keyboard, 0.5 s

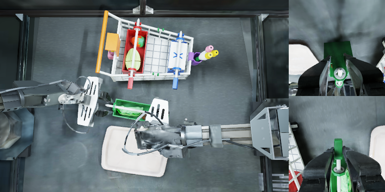R 66 785 42, 31 91 29, -16 35 -92, 13. L -108 811 73, 46 88 -8, 18 0 98, 22. Camera 862, 1 99 14, 100 -1 0

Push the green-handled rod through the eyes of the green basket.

R> a2 z15 L> z20
